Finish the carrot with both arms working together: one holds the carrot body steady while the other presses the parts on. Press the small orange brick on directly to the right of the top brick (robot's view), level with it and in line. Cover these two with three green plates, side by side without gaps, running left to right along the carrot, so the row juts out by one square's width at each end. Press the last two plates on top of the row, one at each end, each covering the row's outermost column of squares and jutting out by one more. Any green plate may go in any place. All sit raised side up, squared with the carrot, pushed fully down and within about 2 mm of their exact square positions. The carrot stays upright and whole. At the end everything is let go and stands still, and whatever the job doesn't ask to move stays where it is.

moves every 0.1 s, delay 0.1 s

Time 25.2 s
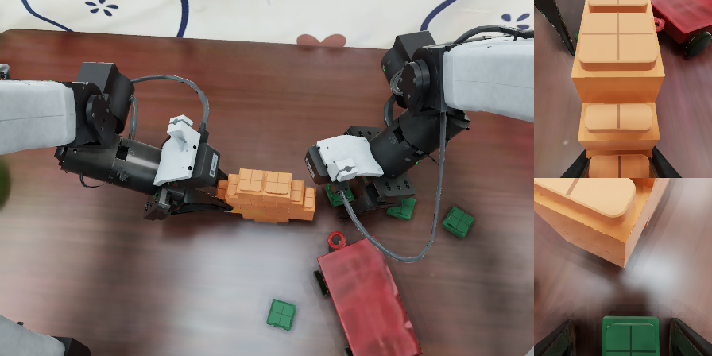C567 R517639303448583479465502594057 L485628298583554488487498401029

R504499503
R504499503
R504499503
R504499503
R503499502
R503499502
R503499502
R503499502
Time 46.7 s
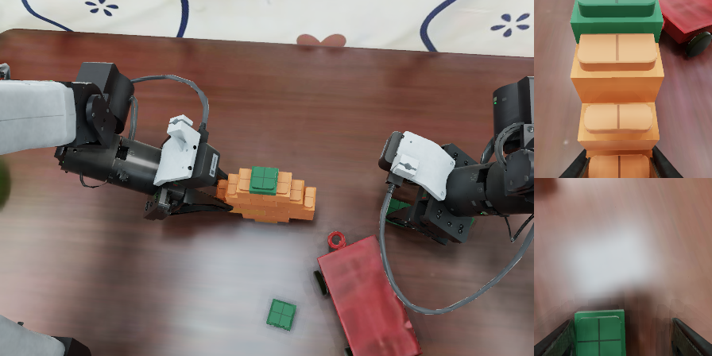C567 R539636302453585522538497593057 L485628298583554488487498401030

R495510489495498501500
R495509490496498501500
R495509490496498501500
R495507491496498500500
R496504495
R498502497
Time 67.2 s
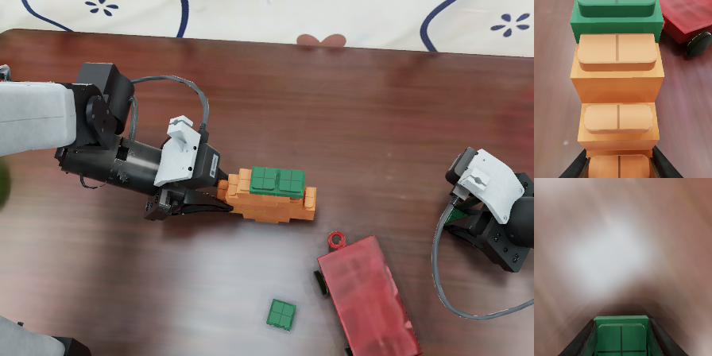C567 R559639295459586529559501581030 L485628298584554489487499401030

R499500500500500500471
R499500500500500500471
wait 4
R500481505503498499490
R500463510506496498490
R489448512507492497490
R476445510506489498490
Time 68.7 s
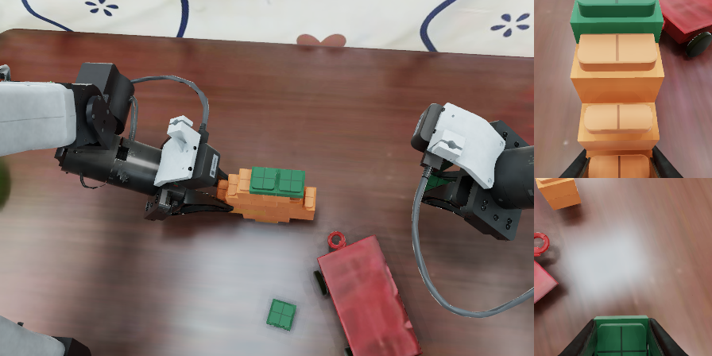C567 R539613298453585524538495592030 L485628298584554489487499401030

R465480502497494500490
R463482502496494500490
R466486503495494499490
R467488502495494499490
R466486502496494499490
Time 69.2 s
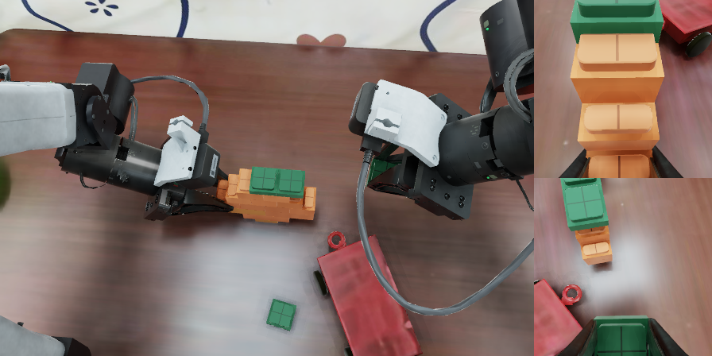C567 R521605299450585515525497597030 L485628298584554489487499401030

R465484502498494499490
R465491503499493499490
R469499504499494499490
R473505504498495498490
R477504505499496499490
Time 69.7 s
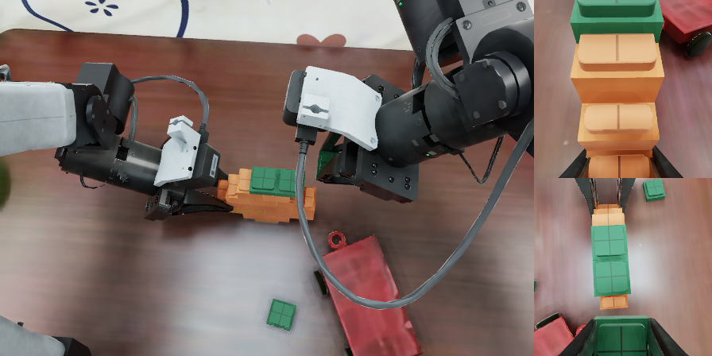C567 R508602299449585508513498599030 L485628298584554489487499401030

R481502506500496499490
R489505503
R495508501499499499490
R499510499
R500513497497500498490
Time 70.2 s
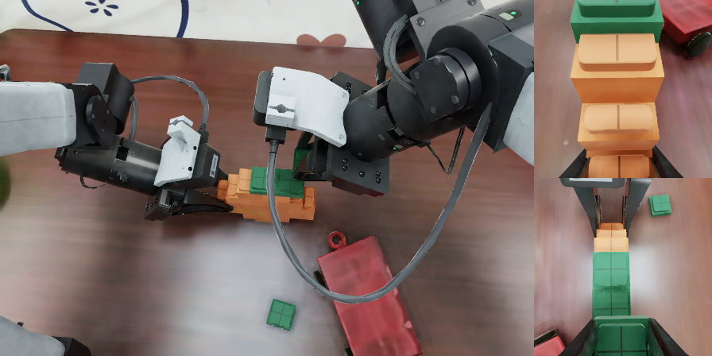C567 R504602301448585508511497599030 L485628298584554489487499401030

R501517495496500497490
R502520493495500497490
R502520492495500497490
R502517493495500497490
R501514494496500498490
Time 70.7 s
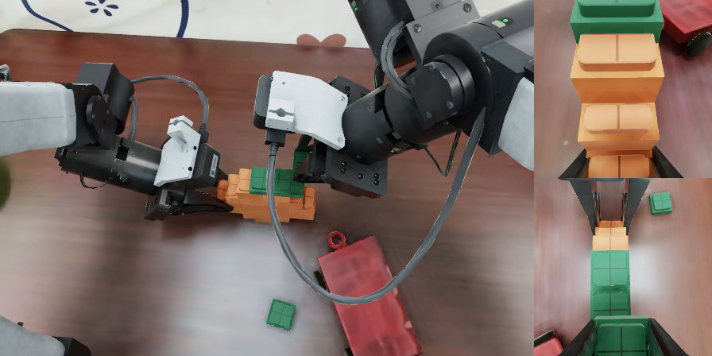C567 R504604300448585508511498599030 L485628298584554489487499401030

R501513494496500498490
R501512494496500498490
R501512494496500498490
R501510495497500498490
R501506497
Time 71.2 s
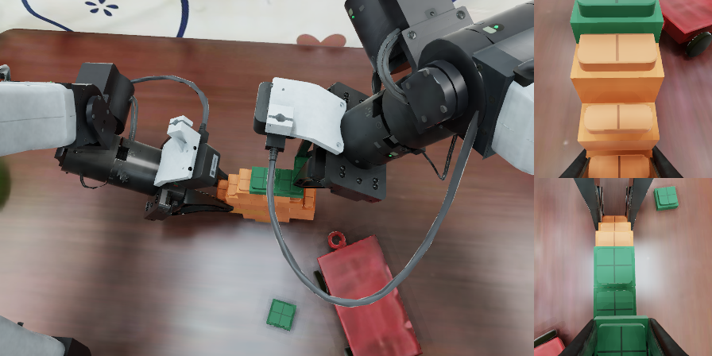C567 R504607299449586505511500599030 L485628298584554489487499401030

R500502499
hold
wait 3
R499502500
R498504499
R498506499
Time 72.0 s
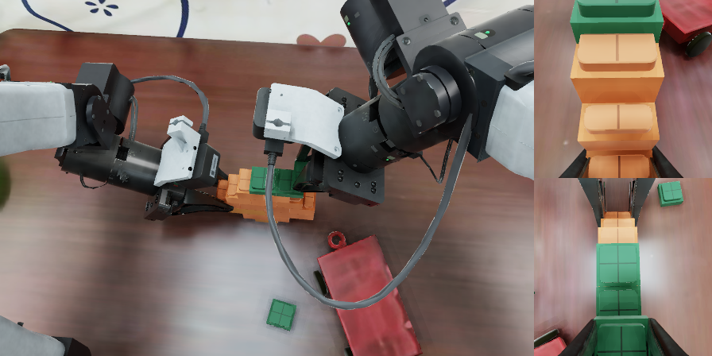C567 R504608299450586505511500599030 L485628298584554489487499401030

R499507499
R500504499
R501502499
hold
hold
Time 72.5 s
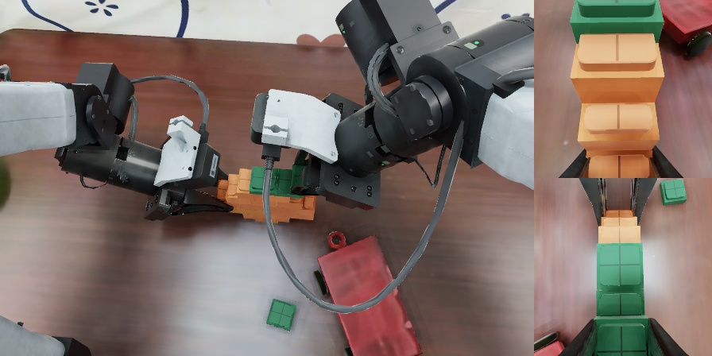C567 R504610299450586505511501599030 L485628298584554489487499401030

R501503499499500499490
R502505499
R502506498 L500501500
R502506498499500498490
R503506497498500497490 L500501499
R504506497498500497490 L499502499
R504508496497500497490 L499502499499501501490
R505510495497500496490 L499503499
R503509495497500497490 L499503500
R501508496497500498490 L499503500500500501490
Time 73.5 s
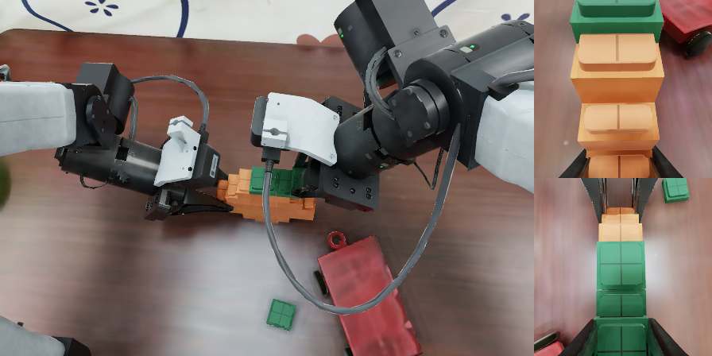C567 R504610298450587504511501599030 L485628298584554489487499401030

R501506497498500499490 L499502500
R501503499 L500501500
R501503499499500499490
R500501500500500500490 L500500500499500500490
R500500501 L501499500
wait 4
R500500501501500500531 L501499501500500499540
R500500501501500500531 L501499501500500499540
R500500501500500500524 L500499500500500499531
L503496500500500496500
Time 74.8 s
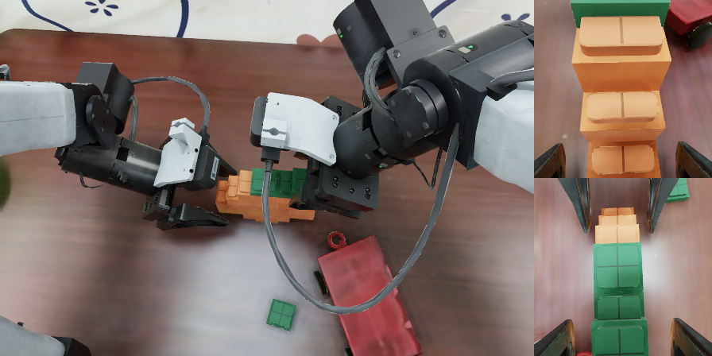C567 R504611298450587504511501599059 L484629298582557488487499401068

L503495501500500496500
L503495501499500496500
L503495501499500496500
R505487505505500504500 L498485506501499495500
R511475509509500507500 L491475510503498494500
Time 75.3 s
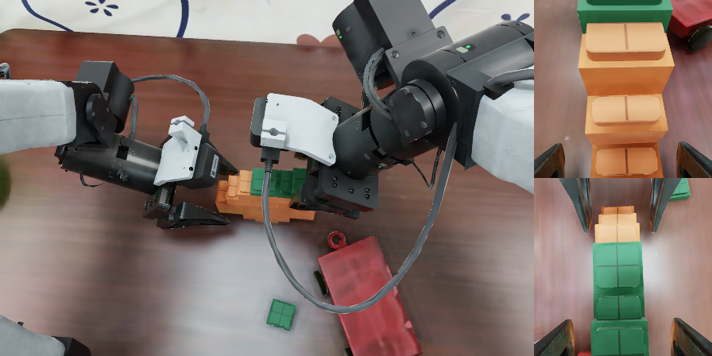C567 R504610299450586505511500599059 L484627298583554488488497401068

R517477508510499511500 L484471512506498495500
R521483504510498513500 L480472511508500496500
R518496498506496513500 L480467503510502500500
R512502495504495514500 L482462498513503502500
R506500495504495512500 L487468497513503504500
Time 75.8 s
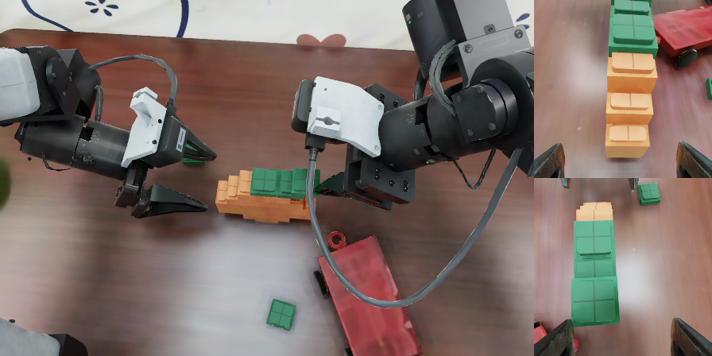C567 R512608302440579513513494599059 L478616299586550489490495401068

R503500495504495512500 L496476487511505507500
R502499496504496512500 L504483475506506510500
R503502496503497512500 L509483464503507512500
R501500496502497510500 L508490467500505510500
R501502496501497511500 L509499463497504512500
